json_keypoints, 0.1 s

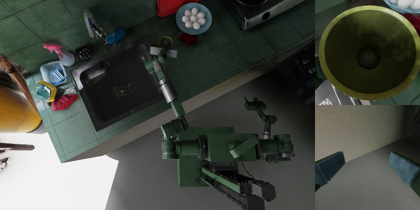R 506 -408 -576, 75 0 -66, 0 -100 0, 86. L 688 390 47, 64 -11 -76, -17 -99 -1, 86. Base. Head 31 6. Camera 91 445 1131, 21 0 -98, -1 -100 0
{"right": {"points": [416.2, -408.0, -496.6, 506.1, -355.1, -576.1, 505.9, -460.9, -576.3]}, "left": {"points": [611.0, 402.8, 138.7, 678.7, 338.1, 47.0, 696.9, 442.2, 47.9]}, "base": [0.0, 0.0, 0.000], "head": [0.548, 0.101]}

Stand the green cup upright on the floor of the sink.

{"right": {"points": [416.1, -408.0, -496.8, 506.2, -355.2, -576.1, 505.9, -461.0, -576.3]}, "left": {"points": [613.2, 402.1, 135.2, 682.4, 348.8, 43.3, 696.6, 429.4, 43.7]}, "base": [0.0, 0.0, -0.001]}
